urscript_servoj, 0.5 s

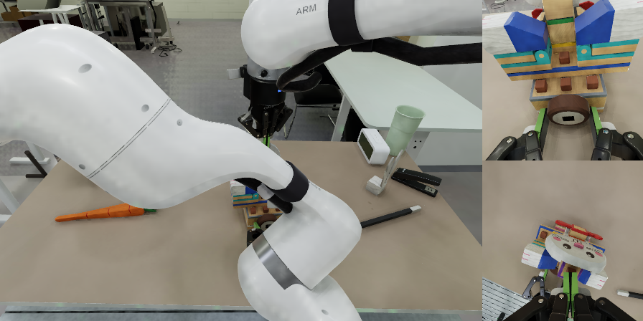R joints -9 4 49 -108 -2 110 14, 447 -53 207, -1 0 -100, 48 -88 -1, 0. L joints -31 28 -45 -124 90 100 -136, 347 -69 30, 87 15 -46, 16 -99 -2, 51. Camera -64 7 562, 78 -1 -62, -1 -100 1
servoj([-0.1612, 0.0616, 0.8500, -1.8846, -0.0317, 1.9262, 0.2402]) # right
rq_move(255) # right
servoj([-0.5461, 0.4888, -0.7907, -2.1669, 1.5714, 1.7409, -2.3777]) # left
rq_move(97) # left

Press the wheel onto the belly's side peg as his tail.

servoj([-0.1618, 0.0598, 0.8501, -1.8754, -0.0298, 1.9151, 0.2386]) # right
rq_move(254) # right
servoj([-0.5448, 0.4836, -0.7964, -2.1731, 1.5695, 1.7415, -2.3792]) # left
rq_move(220) # left
